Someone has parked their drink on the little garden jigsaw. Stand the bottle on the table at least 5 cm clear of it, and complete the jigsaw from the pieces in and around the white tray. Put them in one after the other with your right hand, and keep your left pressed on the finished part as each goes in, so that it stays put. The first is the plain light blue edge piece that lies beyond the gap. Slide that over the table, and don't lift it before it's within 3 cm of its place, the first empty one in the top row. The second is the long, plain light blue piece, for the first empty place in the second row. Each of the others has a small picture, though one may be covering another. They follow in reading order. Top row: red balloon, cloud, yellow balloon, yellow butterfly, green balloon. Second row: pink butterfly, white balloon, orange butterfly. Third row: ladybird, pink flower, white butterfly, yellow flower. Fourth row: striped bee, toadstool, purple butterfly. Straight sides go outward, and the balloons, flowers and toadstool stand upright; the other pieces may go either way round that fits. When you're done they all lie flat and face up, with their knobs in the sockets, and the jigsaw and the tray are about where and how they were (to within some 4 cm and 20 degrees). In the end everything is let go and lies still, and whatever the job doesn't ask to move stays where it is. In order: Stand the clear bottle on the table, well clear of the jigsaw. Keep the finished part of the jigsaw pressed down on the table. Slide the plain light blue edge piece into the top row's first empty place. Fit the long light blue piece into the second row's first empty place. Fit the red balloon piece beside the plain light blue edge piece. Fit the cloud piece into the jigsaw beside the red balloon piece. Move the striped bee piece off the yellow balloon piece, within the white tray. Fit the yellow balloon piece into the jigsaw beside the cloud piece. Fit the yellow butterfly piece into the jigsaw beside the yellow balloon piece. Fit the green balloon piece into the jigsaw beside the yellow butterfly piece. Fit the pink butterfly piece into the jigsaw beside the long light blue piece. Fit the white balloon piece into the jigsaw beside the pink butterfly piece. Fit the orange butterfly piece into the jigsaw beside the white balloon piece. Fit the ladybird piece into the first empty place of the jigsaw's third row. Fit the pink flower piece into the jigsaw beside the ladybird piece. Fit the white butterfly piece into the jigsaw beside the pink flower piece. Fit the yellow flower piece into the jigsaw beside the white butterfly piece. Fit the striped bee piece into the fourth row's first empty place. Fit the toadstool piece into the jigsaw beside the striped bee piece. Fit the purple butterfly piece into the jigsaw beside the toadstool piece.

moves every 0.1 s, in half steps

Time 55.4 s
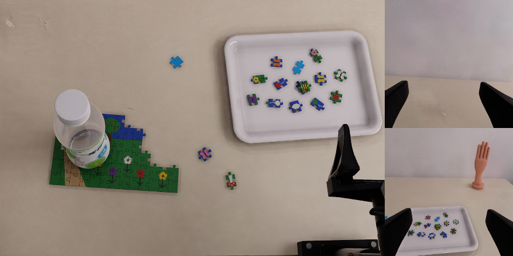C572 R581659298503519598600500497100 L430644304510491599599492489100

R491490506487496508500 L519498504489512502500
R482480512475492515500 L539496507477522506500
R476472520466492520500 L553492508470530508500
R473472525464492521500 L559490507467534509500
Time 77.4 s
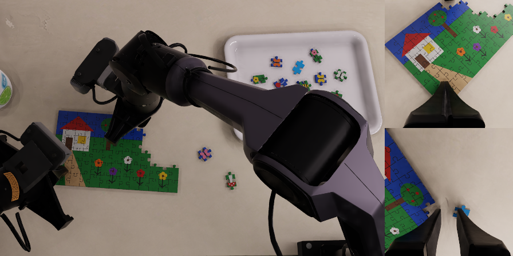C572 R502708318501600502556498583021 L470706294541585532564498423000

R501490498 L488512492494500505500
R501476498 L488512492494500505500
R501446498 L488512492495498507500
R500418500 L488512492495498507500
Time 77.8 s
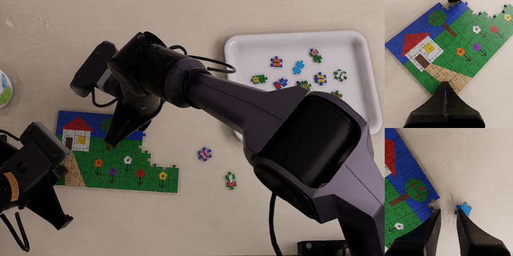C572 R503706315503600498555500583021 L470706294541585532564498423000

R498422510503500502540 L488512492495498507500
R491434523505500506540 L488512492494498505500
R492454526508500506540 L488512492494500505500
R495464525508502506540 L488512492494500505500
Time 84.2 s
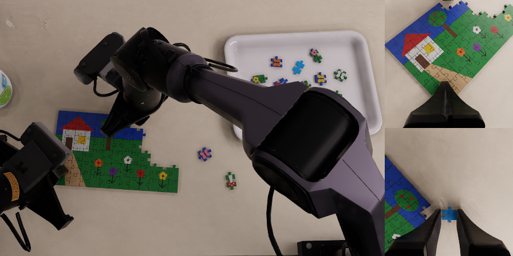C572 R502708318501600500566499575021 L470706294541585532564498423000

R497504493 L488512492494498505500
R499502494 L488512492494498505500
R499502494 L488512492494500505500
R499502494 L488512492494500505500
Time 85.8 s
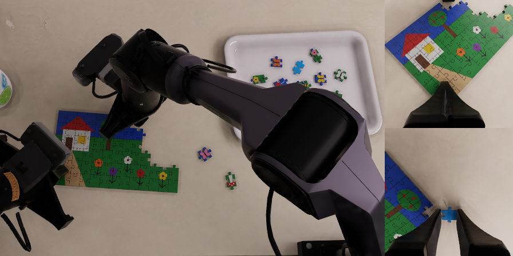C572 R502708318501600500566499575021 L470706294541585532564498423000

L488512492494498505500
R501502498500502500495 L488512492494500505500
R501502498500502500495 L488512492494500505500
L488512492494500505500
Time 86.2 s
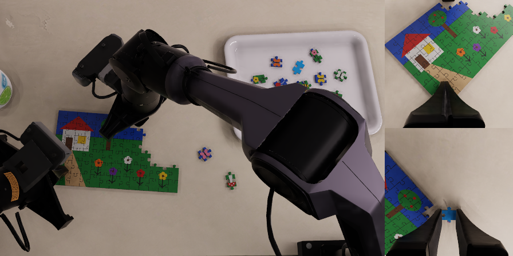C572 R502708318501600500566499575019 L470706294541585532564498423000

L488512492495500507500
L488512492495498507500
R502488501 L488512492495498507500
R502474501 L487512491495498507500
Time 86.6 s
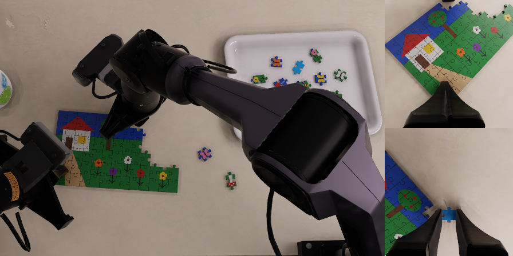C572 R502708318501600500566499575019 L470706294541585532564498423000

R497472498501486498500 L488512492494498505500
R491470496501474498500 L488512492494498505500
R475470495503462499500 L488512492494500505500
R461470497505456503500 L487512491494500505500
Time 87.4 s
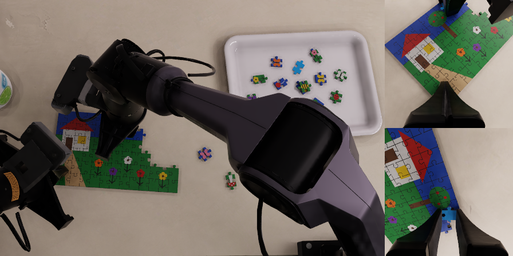C572 R496707312504600498539500592019 L470706294541585532564498423000

R476476510505476503500 L487512491494498505500
R476476513505468506500 L488512492494500505500
R481478516505460506500 L488512492494500505500
R489480516507458505500 L487512491495500507500
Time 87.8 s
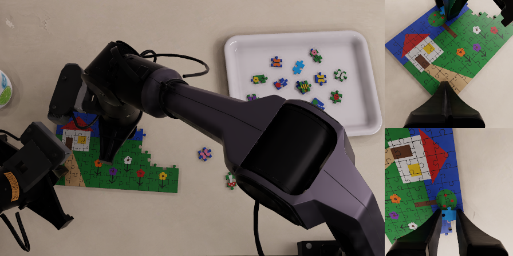C572 R495707312504600498523501597019 L470706294541585532564498423000

R494482520505464506500 L487512491495498507500
R497484522505470506500 L488512492495498507500
R498484520505482503500 L487512491494498505500
R496484519505492503500 L487512491494498505500
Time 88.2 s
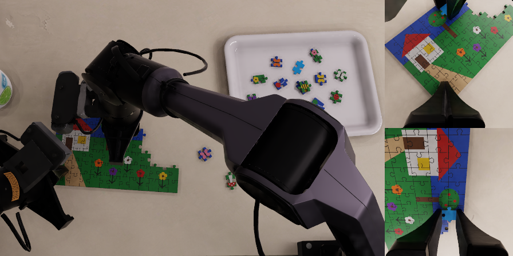C572 R495707312504600498508501600019 L470706294541585532564498423000

R496484519505498506500 L488512492494498505500
R496484519505498506500 L487512491494500505500
R496484519505498503500 L487512491494500505500
R497484518505500503500 L487512491495500507500
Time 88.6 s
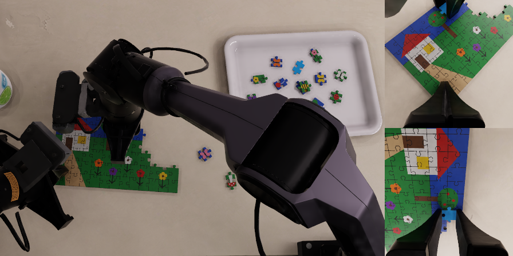C572 R496707313503600499507501600019 L470706294541585532564498423000

R495486514 L487512491495498507500
R493486510 L488512492495498507500
R493486507 L488512492494498505500
R493488507 L487512491494498505500
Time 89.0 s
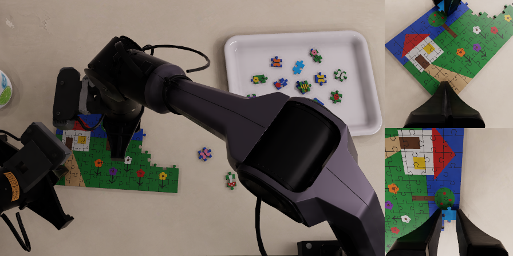C572 R495706314502600499507500600019 L470706294541585532564498423000

R495492504 L486512493494498505500
R499496502 L487512491494500505500
L488512492495500507500
L487512491495500507500
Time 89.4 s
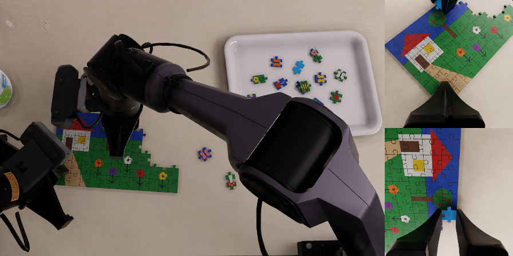C572 R495706314502600500507500600019 L470706294541585532564498423000

L487512491495498507500
L487512491494498505500
L488512492494498505500
R506502499 L487512491494498505500
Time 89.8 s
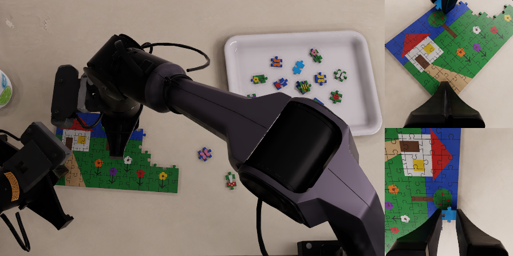C572 R495705314502600500507500600019 L470706294541585532564498423000

R512504501 L487512491495498507500
R513504499 L488512492495498507500
R518510498 L487512491495500507500
R519512496 L487512491494498505500
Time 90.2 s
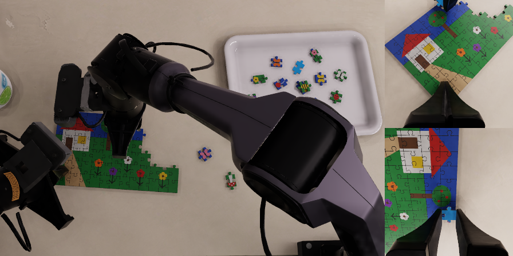C572 R496705315501600501507499600019 L470706294541585532564498423000

R517512497 L487512491494498505500
R511510498 L487512491494500505500
R507508497 L487512491494500505500
R505506496 L487512491494500505500
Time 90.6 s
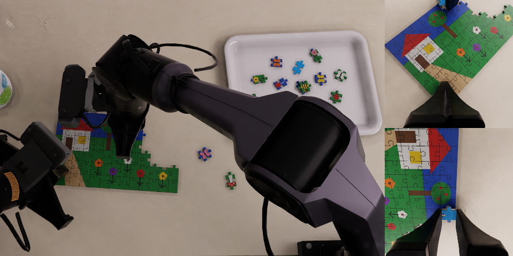C572 R497706315501600501507499600019 L470706294541585532564498423000

R505506496 L487512491495500507500
R505506496 L487512491495498507500
R505506496 L487512491495498507500
R504504498 L487512491494498505500
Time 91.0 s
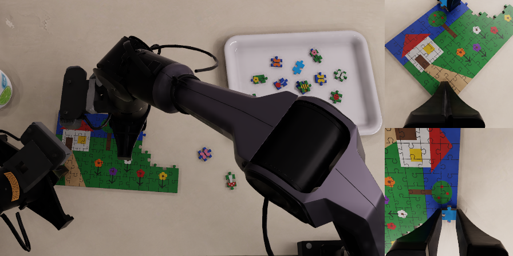C572 R498706314502600500507499600019 L470706294541585532564498423000

L487512491494498505500
L487512491494498505500
L487512491494498505500
L487512491494498505500
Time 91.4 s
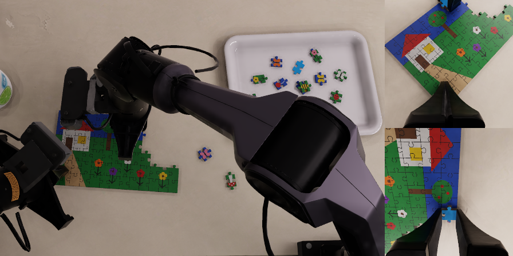C572 R498707314502600500507500600019 L470706294541585532564498423000

L487512491494498505500
L487512491495498507500
R500500500500500500505 L487512491495498507500
R500500500500500500505 L487512491495500507500
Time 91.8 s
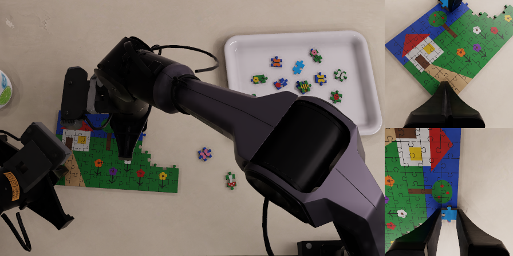C572 R498707314502600500507500600021 L470706294541585532564498423000

L487512491494500505500
L487512491494500505500
L488512492494500505500
L488512492495500507500
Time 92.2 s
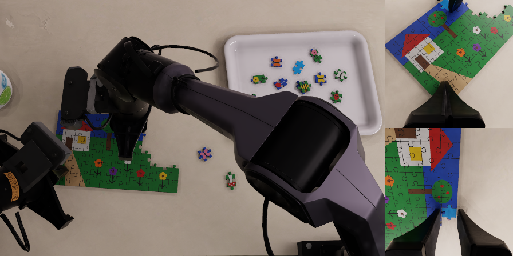C572 R498707314502600500507500600023 L470706294541585532564498423000

R500484500 L488512492495500507500
R500468500 L488512492495500507500
R518448505500506500515 L488512492495498507500
R534436511500514500515 L488512492495498507500
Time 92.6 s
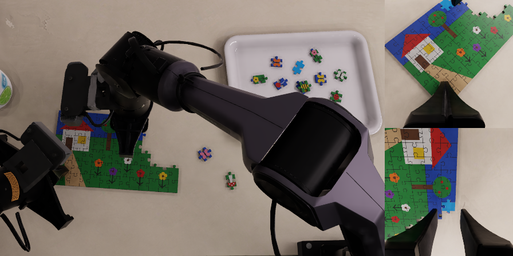C572 R499701315500600501508499600034 L470706294541585532564498423000

R557452520498516499508 L488512492494498505500
R576478524497516498500 L487512491494498505500
R586500523498516496500 L488512492494498505500
R588504524498514496500 L488512492494500505500
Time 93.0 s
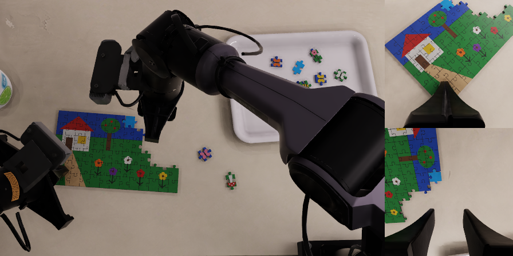C572 R511697319501600500518500598038 L470706294541585532564498423000

R584502526501512498500 L487512491495500507500
R582500530501510498500 L488512492495500507500
R556500522500506500500 L488512492495500507500
R556502522500506500500 L487512491494498505500
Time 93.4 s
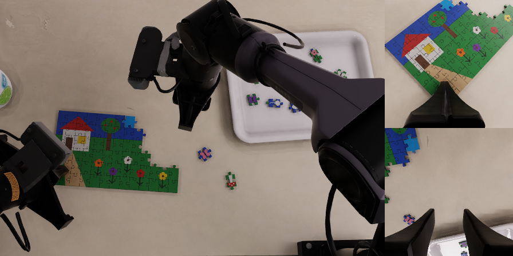C572 R523697323502600500524500597038 L470706294541585532564498423000

R564502523501508498500 L488512492494498505500
R577502526501510498500 L488510492495500507500
R557500520501508498500 L488512492495500507500
R558500521500508500500 L488512492495500507500
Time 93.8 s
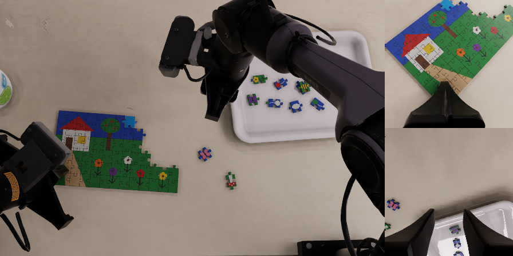C572 R534697326502600500530500595038 L470706294541585532564498423000

R564500523500508500500 L488510492495498507500
R577502526500510500500 L488512492495498507500
R555502519501506498500 L487512491494498505500
R557502520501506498500 L488510492494498505500
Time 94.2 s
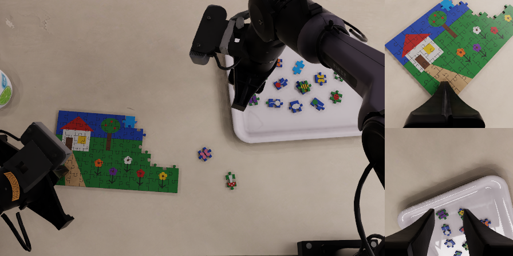C572 R545697330501600500535500594038 L470706294541585532564498423000

R566500521501508498500 L488512492494500505500
R579500526500510500500 L488512492494500505500
R560500519500508500500 L488510492494500505500
R557500520501506498500 L490512490495500507500
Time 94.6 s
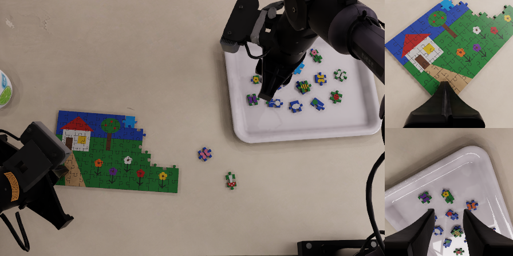C572 R556697334501600500541500591038 L470706294541585532564498423000

R561502521501508498500 L488512492495500507500
R564502523499508497500 L488510492495500507500
R557502520498506499500 L488512492495498507500
R544510518498506499500 L488512492495500507500
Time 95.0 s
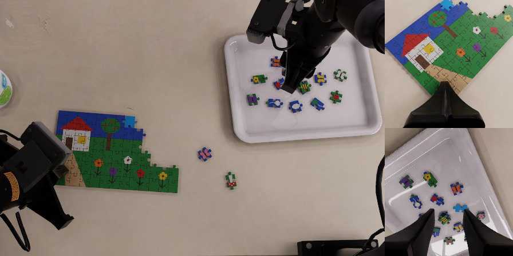C572 R565696337501600501545499589038 L470706294541585532564498423000

R533518516498508499500 L488510492495500507500
R525522513498508499500 L487512491494498505500
R521520512498508499500 L488512492494498505500
R515516510 L488510492495500507500
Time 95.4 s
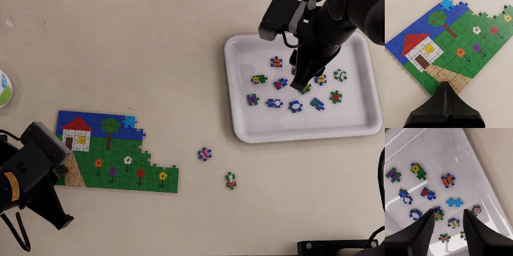C572 R570698338501600500549499587038 L470706294541585532564498423000

R507518507500506500500 L487512491495500507500
R503520507500506500500 L488512492495500507500
R499524504500508500500 L488510492494498505500
R500528500498508499500 L487512491494500505500
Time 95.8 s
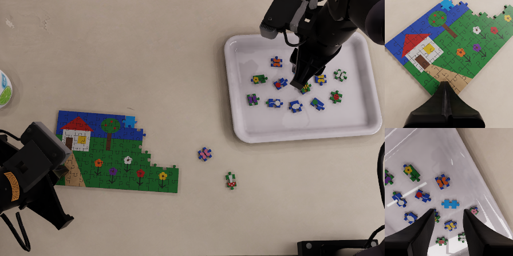C572 R570700339501600502551498586038 L470706294541585532564498423000

R499528497496508499500 L488512492495500507500
R501522496496506499500 L488510492495500507500
R501516496 L488512492495500507500
R501514496 L488512492495498507500
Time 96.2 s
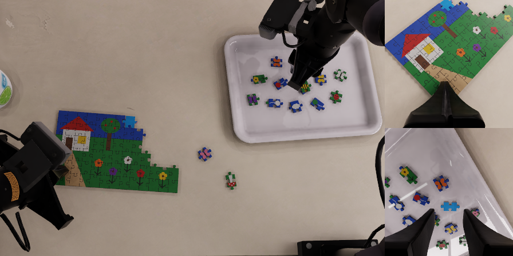C572 R570701339501600502553498585038 L470706294541585532564498423000

R501514496 L488510492495498507500
R501512496 L487512491494498505500
R501510496 L487512491494498505500
R499506497 L488510492494500505500
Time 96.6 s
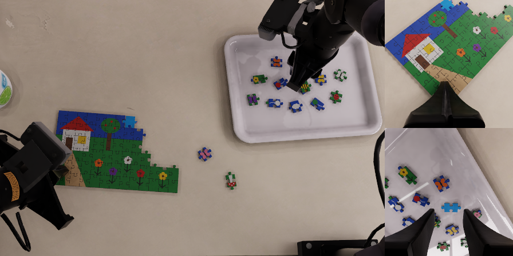C572 R570703339501600500554499584038 L470706294541585532564498423000

L487512491495500507500
L490512490495500507500
L488510492495500507500
L487512491494498505500
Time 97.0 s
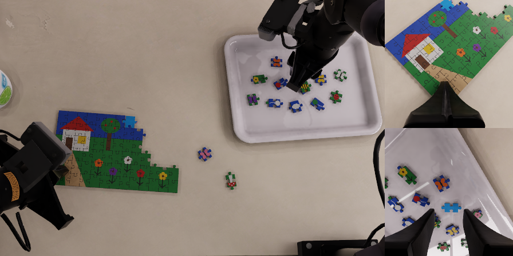C572 R570703339501600500554499584038 L470706294541585532564498423000

L487512491494498505500
L488510492494500505500
R502508501 L488512492495500507500
R505518503 L487512491495500507500
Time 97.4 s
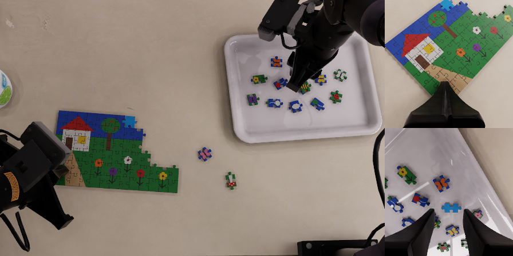C572 R570704339502600500554499584038 L470706294541585532564498423000

R505522503 L488510492495500507500
R505520503 L487512491494498505500
R503516502 L487512491494498505500
R503516502 L488510492495500507500
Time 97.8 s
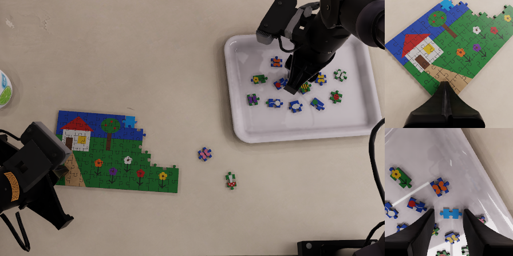C572 R571707339502600500554499584038 L470706294541585532564498423000

R503510502 L488512492495500507500
R503506502 L488512492495500507500
R503508502500500500488 L488510492495498507500
R503508502500500500488 L487512491495498507500
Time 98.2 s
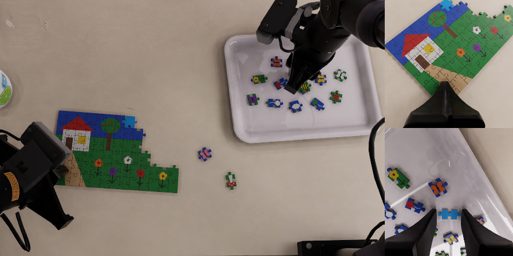C572 R571707339502600501554498584031 L470706294541585532564498423000

R503506499500500500493 L487512491494498505500
R501506496 L488510492494498505500
R501506496 L487512491494498505500
R501506496 L487512491495500507500
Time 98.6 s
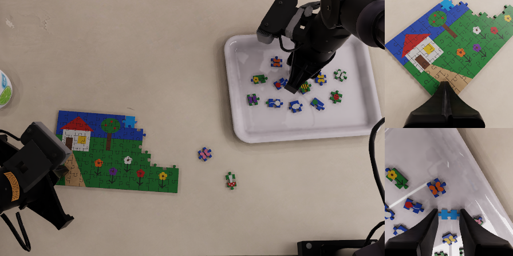C572 R571707340502600501554498584028 L470706294541585532564498423000

R501496496 L488510492495500507500
R501486496 L487512491494500505500
R501470496 L487512491494500505500
R499454497 L488510492494500505500
R484436491500494500500 L488512489495500507500
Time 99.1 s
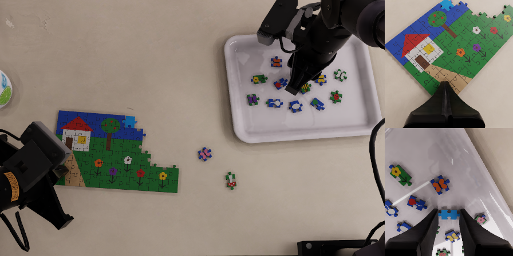C572 R571706338502600498554500584028 L470706294542585532564498423000

R467422492503488499500 L488512492495500507500
R442432489506486502500 L488510492495498507500
R422450482506484502500 L487512491495498507500
R414466477506486502500 L487512491495498507500
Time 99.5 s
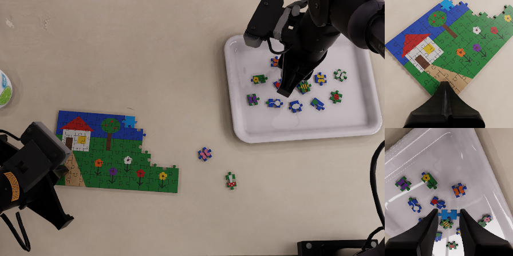C572 R563700335503600498546500589028 L470706294541585532564498423000

R438474481506492502500 L488510492494498505500
R437476478505494503500 L487512491494498505500
R430474478505494503500 L487512491494500505500
R416474474505492503500 L488510492495500507500
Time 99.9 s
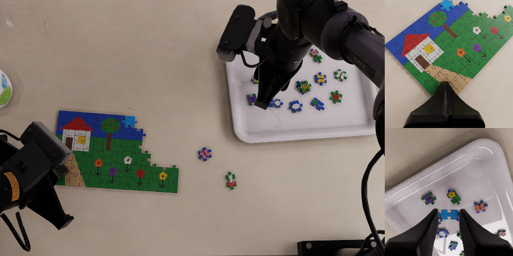C572 R553700330504600498541501591028 L470706294541585532564498423000

R433474480507494505500 L487512491495500507500
R433474478507494505500 L487512491495500507500
R427474476507494505500 L488510492495498507500
R415474472507492505500 L487512491494498505500
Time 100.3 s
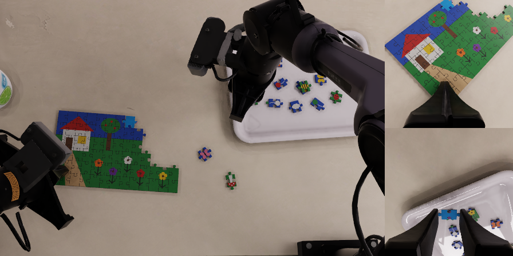C572 R543700325504600498536500593028 L471706294541585532564498423000

R432474479507494505500 L487512491494498505500
R430474481505494506500 L488510492494498505500
R422472480505494506500 L487512491495500507500
R409472476505492506500 L487512491495500507500
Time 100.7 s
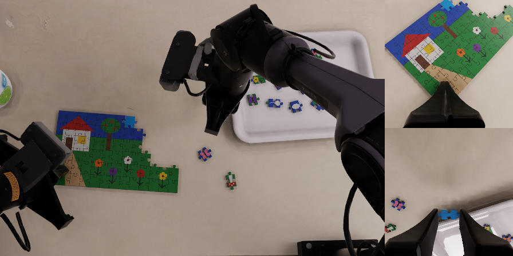C572 R532699321504600499532499595028 L471706294541585532564498423000

R427474483505494506500 L488510492495500507500
R430478478502494504500 L487512491494500505500
R425480475502494504500 L487512491495500507500
R413478471502492504500 L488510492495500507500
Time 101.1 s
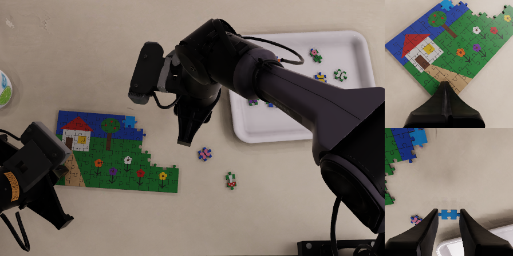C572 R522699317503600500527499596028 L471706294541585532564498423000

R430478478502494504500 L487512491495498507500
R429478475502494504500 L487512491494498505500
R423478474502492504500 L488510492494498505500
R418476470501492506500 L487512491494500505500
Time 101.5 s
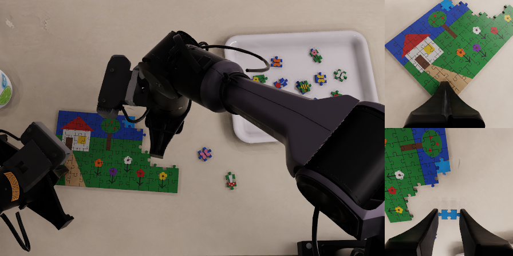C572 R511699312504600501522499598028 L471706294541585532564498423000

R432476475501494506500 L488512492495500507500
R444488478501492506500 L490510490495500507500
R453496484502490504500 L487512491495498507500
R456498486502490504500 L487512491494498505500
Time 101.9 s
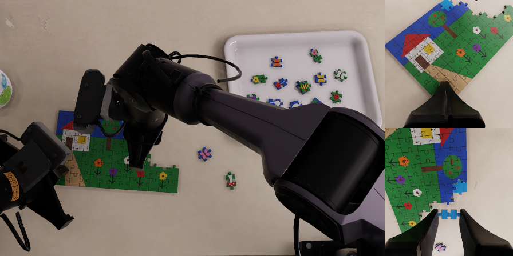C572 R504701309504600500516499599028 L471706294541585532564498423000

R469500493502490504500 L488510492494498505500
R480498501504490505500 L487512491494498505500
R487498505503490507500 L487512491495500507500
R489498505503490507500 L488510492495500507500
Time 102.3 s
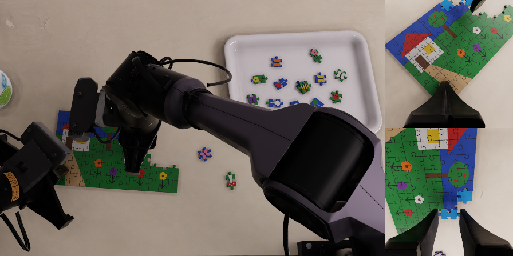C572 R502704308504600500511499599028 L471706294541585532564498423000

R492494504504494505500 L487512491495500507500
R497494505502496504500 L487512491495498507500
R498494506502496504500 L488510492495498507500
R502494508502494504500 L487512491494498505500
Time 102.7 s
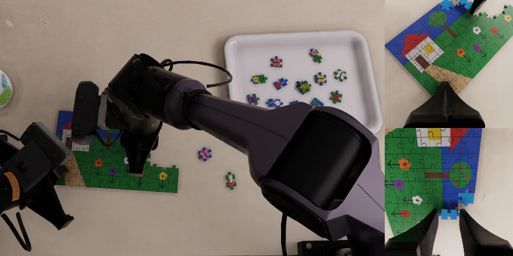C572 R503706308504600500509499600028 L471706294541585532564498423000

R500492507502494504500 L487512491494498505500
R498488506502496504500 L488510492494500505500
R494486505 L487512491495500507500
R492484504 L488512489495500507500
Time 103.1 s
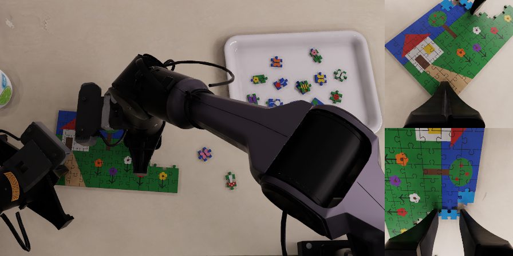C572 R504707308504600500507500600028 L471706294541585532564498423000

R492484504 L488510492495500507500
R492482504 L487512491494498505500
R492484504 L487512491494498505500
R492484504 L488510492494500505500
